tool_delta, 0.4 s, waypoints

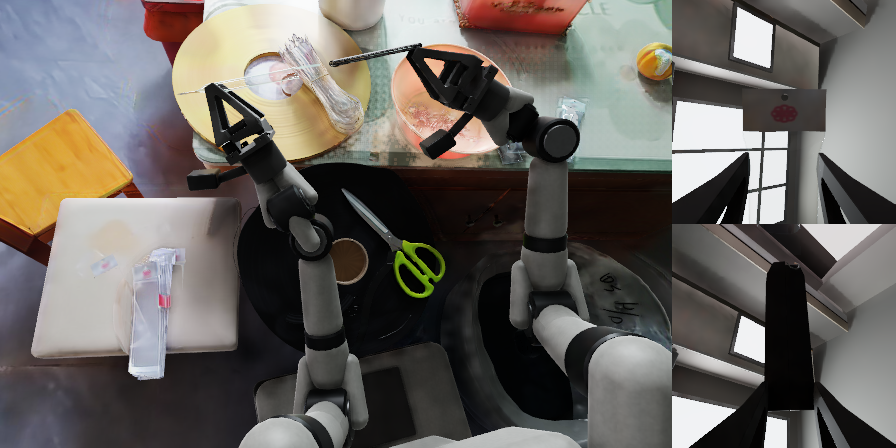R 162 449 432, -91 -29 30, 2 -74 -67, 29. L -110 499 389, -58 -52 63, -2 -76 -65, 42. Camera 719, 10 92 37, 99 -11 0

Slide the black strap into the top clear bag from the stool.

R508499510501500500487 L493503503497504497488
